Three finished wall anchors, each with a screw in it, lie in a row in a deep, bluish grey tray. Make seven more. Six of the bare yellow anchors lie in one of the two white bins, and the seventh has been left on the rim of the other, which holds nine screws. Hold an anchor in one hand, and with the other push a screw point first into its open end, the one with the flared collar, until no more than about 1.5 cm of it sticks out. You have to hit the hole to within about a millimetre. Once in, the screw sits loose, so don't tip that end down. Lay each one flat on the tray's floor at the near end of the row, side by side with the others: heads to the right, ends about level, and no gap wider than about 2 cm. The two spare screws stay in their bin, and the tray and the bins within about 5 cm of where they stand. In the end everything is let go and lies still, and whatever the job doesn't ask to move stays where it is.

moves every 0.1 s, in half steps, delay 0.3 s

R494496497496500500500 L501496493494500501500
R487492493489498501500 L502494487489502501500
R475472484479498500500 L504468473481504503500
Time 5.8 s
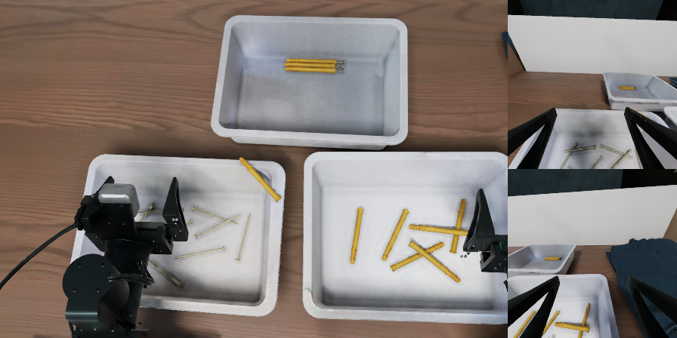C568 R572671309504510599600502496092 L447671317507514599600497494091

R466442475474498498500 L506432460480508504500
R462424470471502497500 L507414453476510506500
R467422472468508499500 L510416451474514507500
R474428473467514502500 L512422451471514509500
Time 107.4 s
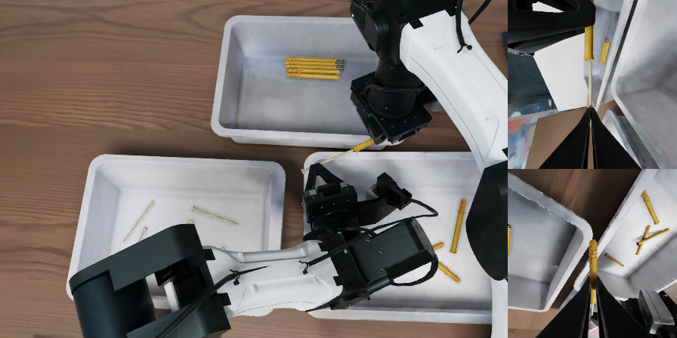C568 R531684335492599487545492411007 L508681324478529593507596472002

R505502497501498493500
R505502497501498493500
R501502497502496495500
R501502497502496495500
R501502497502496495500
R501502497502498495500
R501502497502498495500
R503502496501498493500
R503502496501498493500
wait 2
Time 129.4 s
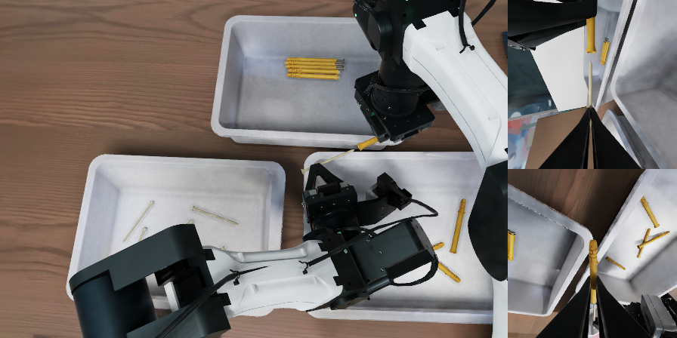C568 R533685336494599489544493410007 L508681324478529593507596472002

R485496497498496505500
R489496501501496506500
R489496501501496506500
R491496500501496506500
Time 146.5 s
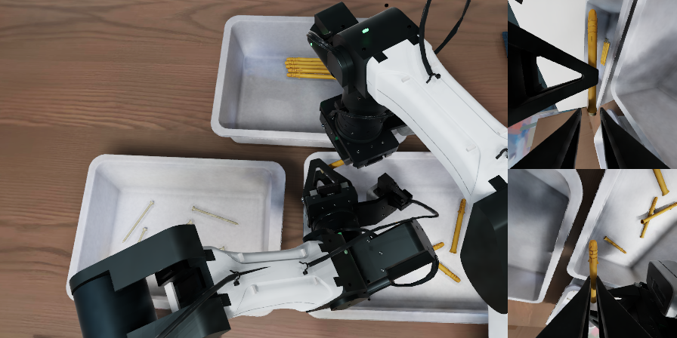C568 R520683327491599490542494409007 L508681324478528593507596472025

R519502510503500496500 L438500472499500498500
R519502510505498493500 L422492464497500495500
R515502508507498492500 L433490468498500492500
R514500506512498485500 L447496474487500484500
R512500505517498480500 L457504475475500479500
R511500503513500482500 L463508477465498469500
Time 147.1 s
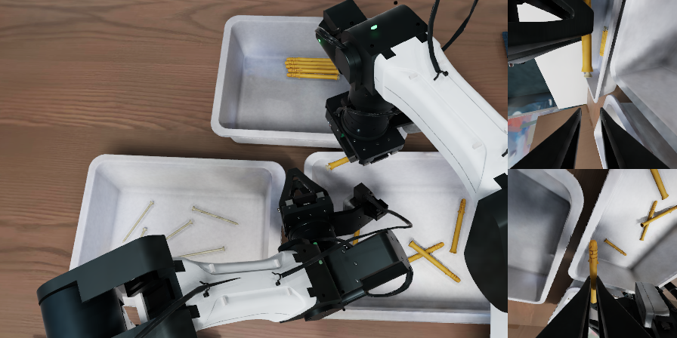C568 R522683328491599491542495409007 L497681320477529593507596472025

R505500502508502485500 L468512478460496462500
R503502501506468490500 L470516482456494460500
R503502501505434493500 L475518479453492459500
R500502500503394494500 L480516479453492459500
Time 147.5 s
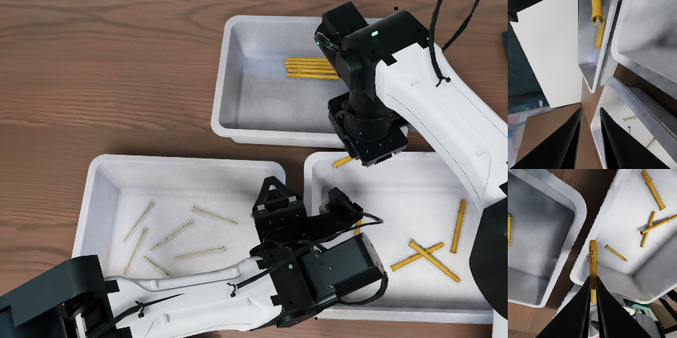C568 R524683329497600496542498409007 L490679316479543588515590459025

R500502500504368495500 L486510478455490458500
R498502501504352495500 L491502480457488457500
R497502499504344495500 L493500479457486457500
R497500499504340495500 L493500479458484459500
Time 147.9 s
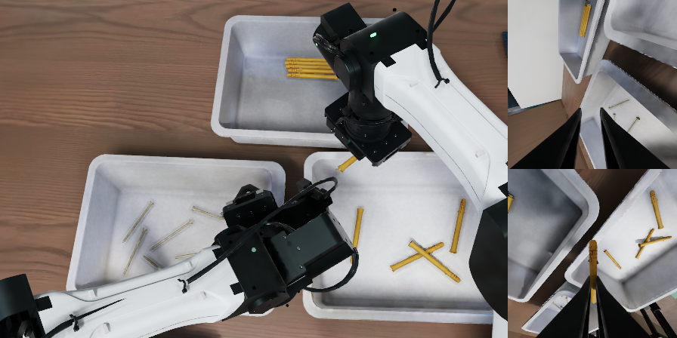C568 R524683329498600497573499432007 L482682313480564574530576442025

R497500499503338496500 L493500479458484459500
R497500499503348496500 L495498478461482460500
R497500499503360496500 L494496476462482462500
R494500510503396494500 L494494476461480464500
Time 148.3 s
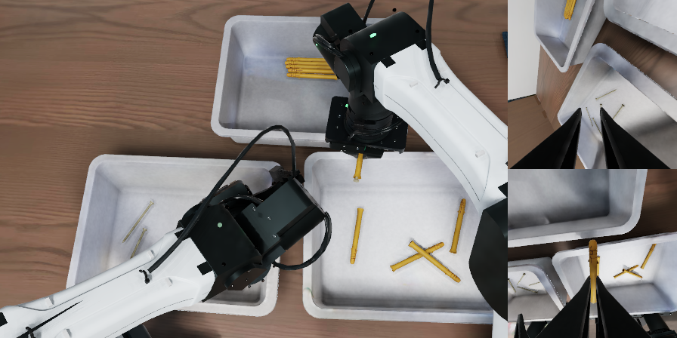C568 R524683328499600497600501499007 L477683311483581556548556433025

R491500518504430491500 L495494478462478466500
R483500545506446486500 L496492480464478467500
R476504569508450480500 L496494480463476470500
R472518583509450475500 L496496480463476472500
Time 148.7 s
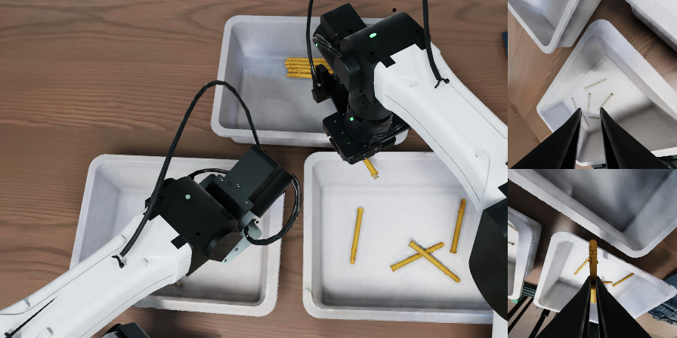C568 R524683329500600498585501553007 L471683308487592536564536432025

R475524586509448470500 L496498480464474474500
R476520587512448471500 L497506481465474478500
R476516592515448472500 L495514482466474479500
R484518560508462477500 L503512489477482483500
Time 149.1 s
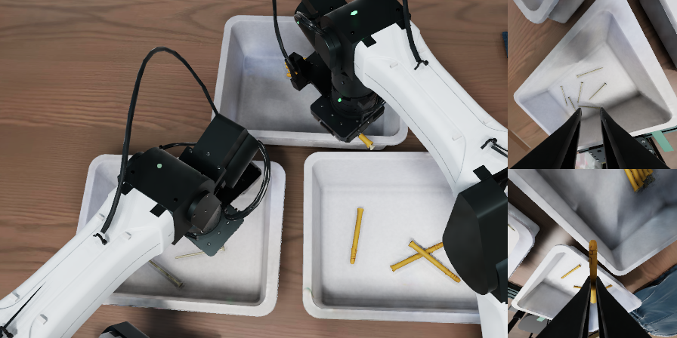C568 R521681341507600505570491571007 L467683305491598517577518438025

R484520556513464477500 L507516492485488485500
R482520559519462476500 L508522494488490486500
R478532573522458473500 L507520492490460490500
R475546581523458470500 L509516491493432490500
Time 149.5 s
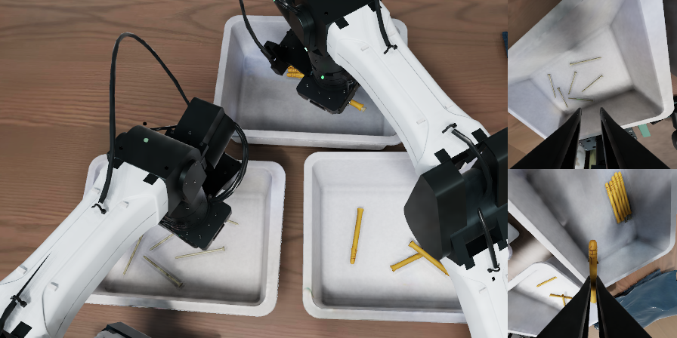C568 R518681353514598515553480582007 L464685303494600503584506446025

R484548556513468473500 L508512489495440491500
R486562546507472478500 L506510490495432491500
R482570548505472484500 L506510490495422491500
R480588551502470483500 L506510490496410493500
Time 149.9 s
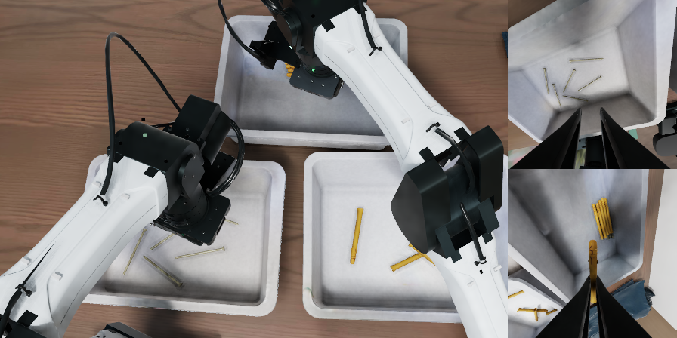C568 R515684364518593531534464587007 L464686303496600500594504466025

R491586530495478482500 L506510490496430493500
R493596524493478483500 L506510490496426493500
R489590531498480488500 L505510488496420493500
R492596527496480488500 L506510490496414493500
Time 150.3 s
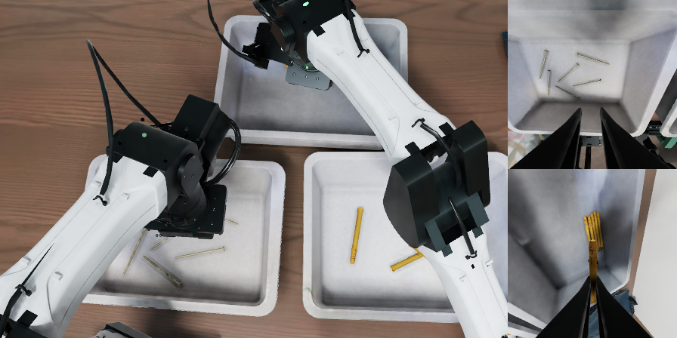C568 R512691372517591538521459589007 L464686303496600500600504502025

R499598512491486487500 L506510490496432493500
R505598502488492486500 L506510490496434493500
R506588499490496490500 L504510491496436493500
R504584500494496492500 L503510489494438494500
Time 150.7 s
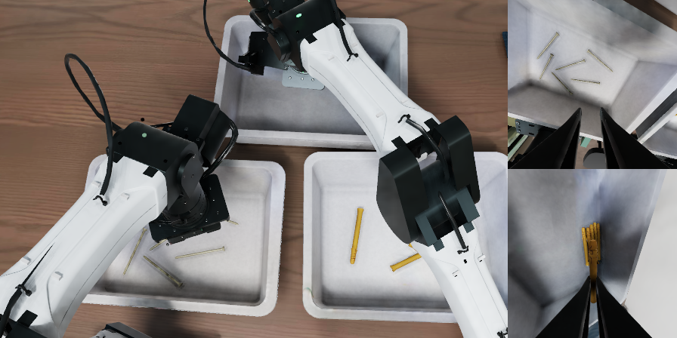C568 R510698377514589543512455589007 L464686303496600500592503538025

R507580496492498493500 L503510489494444494500
R510568493491500491500 L503510489495460496500
R507560496492500493500 L503510489495466496500
R506562499493500495500 L504510491495470496500
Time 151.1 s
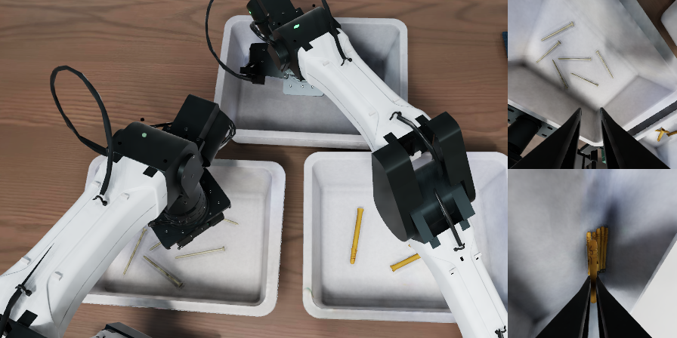C568 R509705378515589543509456589007 L464686303497600500578502563025

R507568501492500493500 L506510490494470494500
R510566497492502493500 L505510488494478494500
R508564498492502493500 L505510488494486494500
R505558502494502494500 L503510489495492496500
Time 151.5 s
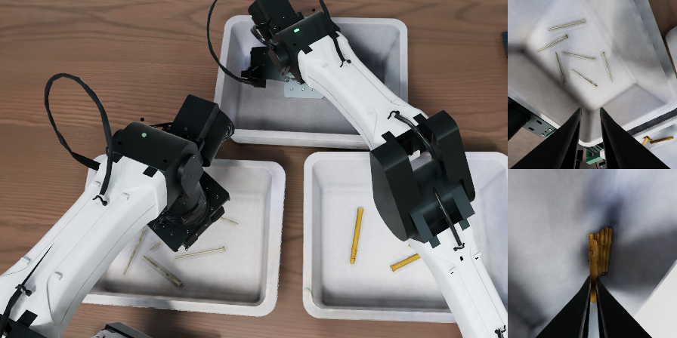C568 R509707379514589543508455589007 L464686303497600500567502574025

R505554502494502494500 L503510489495496496500
R505550502495502496500 L503510489495498496500
R504540503 L504508491495500496500
R504536503 L503504496
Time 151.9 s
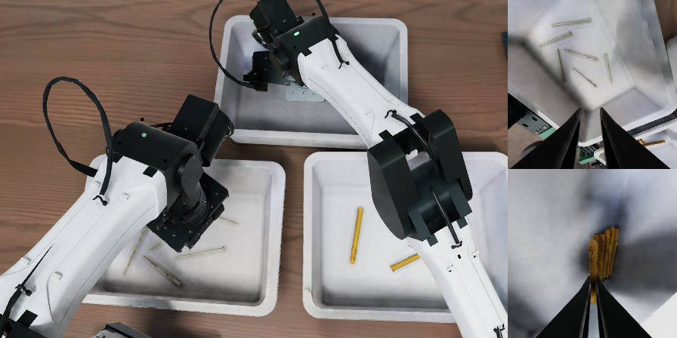C568 R510711378515590542508457590007 L464687302497600500562502578025

R504536500495500496500
R504536500495500496500
R503530501
R501516502
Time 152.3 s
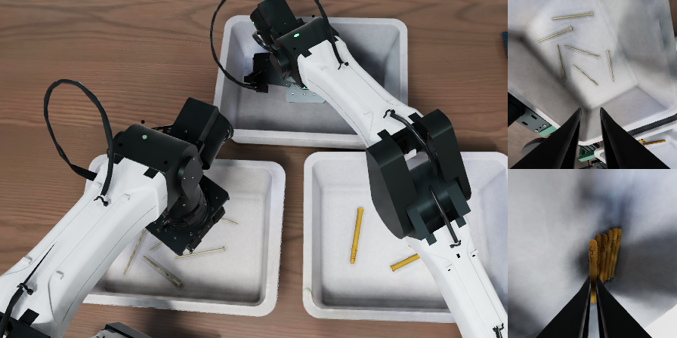C568 R510712379516590541508457590007 L464688302499600498562502579025

hold
hold
hold
hold
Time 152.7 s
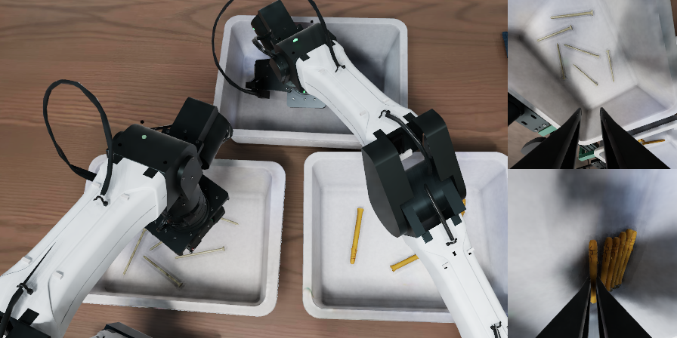C568 R511716378517590540507459591007 L464688301499600498562502579025

hold
hold
R500500500500500500514 L500500500500494500500
R500500500500500500507 L500500500501490502500
L500500500502474504500
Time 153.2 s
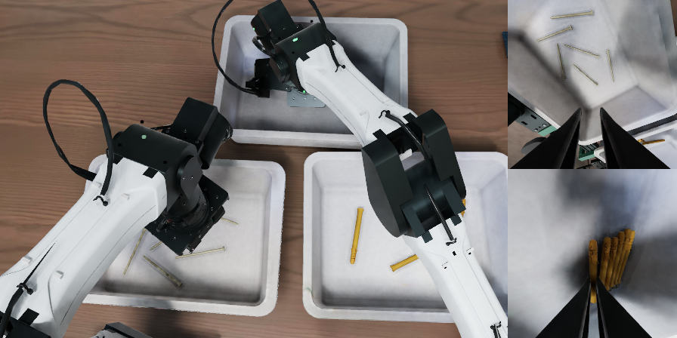C568 R511716379517590540507458591007 L464688301499600498562502579025

R499504498 L500500500502460504500
R498478501504500503500 L500500500503450505500
R496452505507500505500 L500500500504444507500
R496426505510500506500 L498510501505442509500
